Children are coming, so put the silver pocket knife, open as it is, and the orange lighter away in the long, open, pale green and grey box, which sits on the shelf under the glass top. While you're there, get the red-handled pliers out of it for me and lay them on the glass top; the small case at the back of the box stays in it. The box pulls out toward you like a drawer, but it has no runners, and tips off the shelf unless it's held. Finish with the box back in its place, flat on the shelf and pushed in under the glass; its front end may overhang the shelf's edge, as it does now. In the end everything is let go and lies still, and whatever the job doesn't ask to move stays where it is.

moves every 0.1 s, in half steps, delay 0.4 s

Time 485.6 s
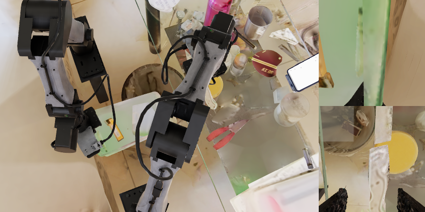C571 R532761358496599511591499541050 L451800327519598499414516452002

R510500488493498502500
R505500489493496502500
R505500489493496502500
R505500489493498502500
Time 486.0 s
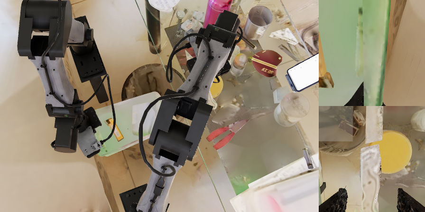C571 R535761359497599511591499541050 L451800327519598499414516452002

R505500489493498502500
R505500489
R503502490
R502500494
hold
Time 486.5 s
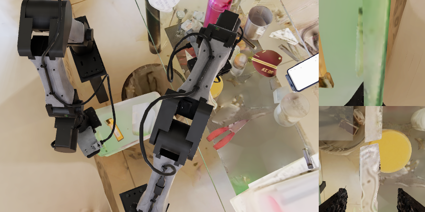C571 R535761359496599510591499541050 L451800327519598499414516452002

hold
hold
R500512500
R498524499
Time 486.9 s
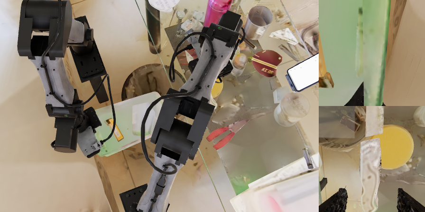C571 R536761358496600508591501542050 L451800327519598499414516452002

R497550495
R495574494
R496574499
R502562509507500498500
R504546516509500496500
R503538518509500496500
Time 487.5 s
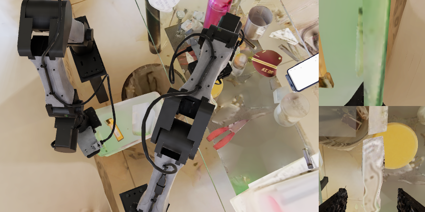C571 R535764356495600506591502542050 L451800327519598499414516452002

R502528515509500496500
R501520511507500498500
R500514508
R500512508
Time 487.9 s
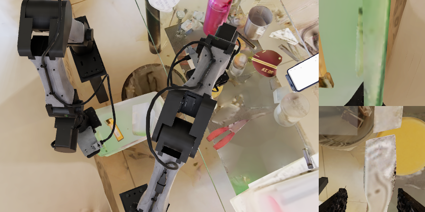C571 R535773355495600505591503542050 L451800327519598499414516452002

R498512506
R498512506
R497510503502500501460
R497506503502500501460
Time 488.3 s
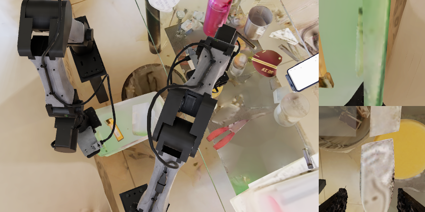C571 R535774355495600506591502542050 L451800327519598499414516452002

R497502503502500501470
R497502503502500501471
R498502501502500501471
R498502501502500501471
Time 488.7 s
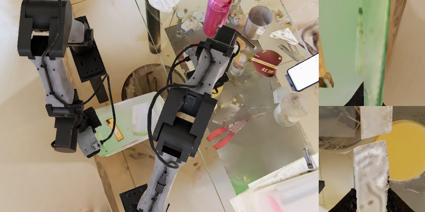C571 R535775356496600507591501542030 L451800327519598499414516452002

R499492502
R499480502
R499454502
R498426501
R498416506
R499410504
R497426497
R494438492
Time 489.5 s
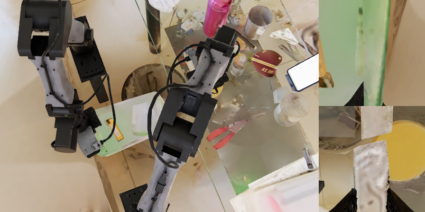C571 R535775356496600507591501542030 L451800327519598499414516452002

R494444492
R495444496
R496444499
R498444499
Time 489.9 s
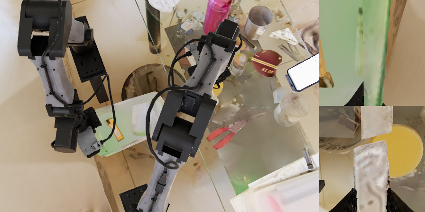C571 R535770357495600507591501542030 L451800327519598499414516452002

R498448499
R498458499
R498480499
hold
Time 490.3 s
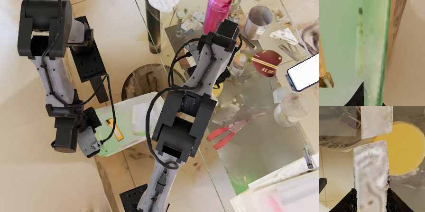C571 R535769356495600506591502542030 L451800327519598499414516452002

R498510499
R498510499
R499510502
R499510502
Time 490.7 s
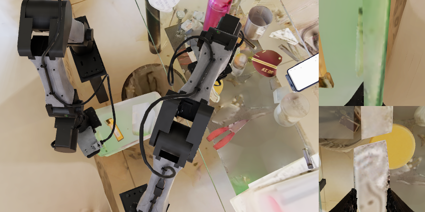C571 R535762357496600509591499542030 L451800327519598499414516452002

R499510502
R499510502
R500510500
R500508500
R500508500
R496508499498494501490
R493508496498490499490
R481508488498474499490
R472508481498462499490
R462506474498452501490
R457496477502446501490
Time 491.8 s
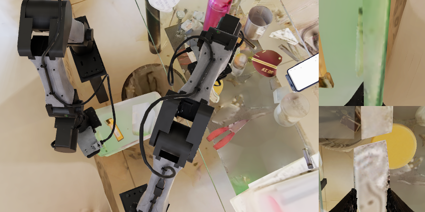C571 R535762357496600509590500543030 L451800327519598499414516452002

R456484481506444500490
R456474481509442498490
R459470484511442497490
R459470484511440497490
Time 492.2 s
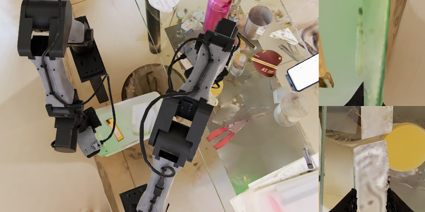C571 R531766353492600503581504558030 L451800327519598499414516452002

R459476482511440499490
R458478481509440498490
R458480479509442498490
R458480479509442498490
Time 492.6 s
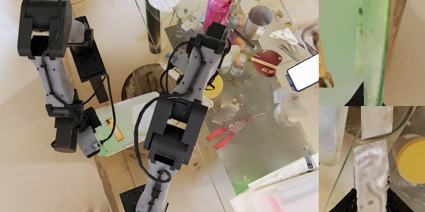C571 R525765349490600501563505577030 L451800327519598499414516452002

R456480479509442498490
R456482479511442499490
R452484478508442500490
R452488478508442500490
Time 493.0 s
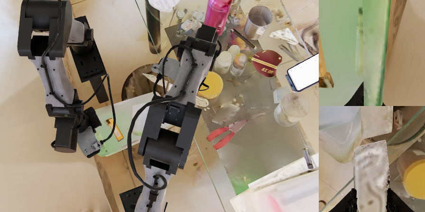C571 R519765347489599499543505590030 L451800327519598499414516452002

R448492477508442500490
R445496474508442500490
R443500473508442500490
R442502477508442500490
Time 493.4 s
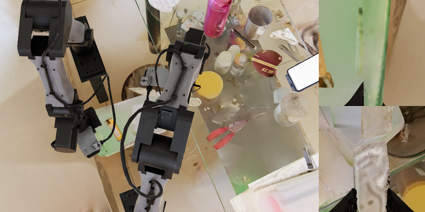C571 R513765343489599497517505598030 L451800327519598499414516452002

R440508476508442500490
R438512476508444500490
R444530477508452500490
R451546483510460501490
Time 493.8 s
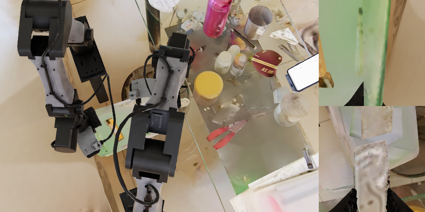C571 R503767339489599494486505599030 L451800327519598499414516452002

R467560492510476501490
R477568502510486501490
R481574507508492500490
R484576504504494499490
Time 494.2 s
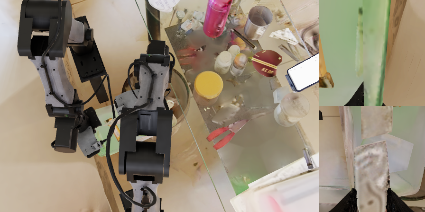C571 R493772334490599491462505592030 L451800327519598499414516452002

R484566499
R488554499
R490544499
R491540495
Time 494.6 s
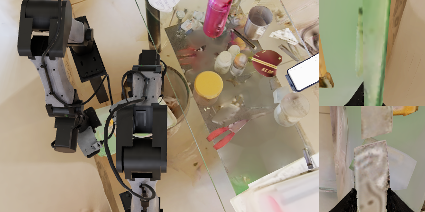C571 R491782334490599493457502590030 L451800327519598499414516452002

R490536491
R491532487
R492532485
R494532486
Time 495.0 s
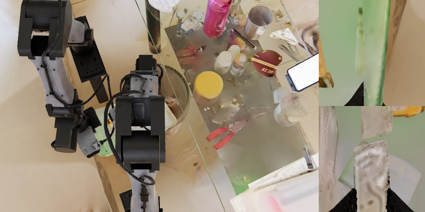C571 R489788336490599495455500589030 L451800327519598499414516452002

R492532483
R494526484
R494518484
R494514484
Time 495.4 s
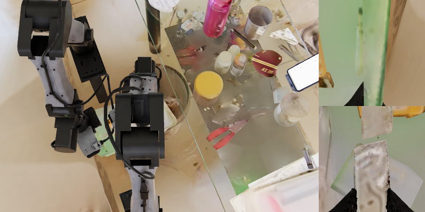C571 R489791336490599496455499589030 L451800327519598499414516452002

R496514484
R496514484
R497514482
R496512484
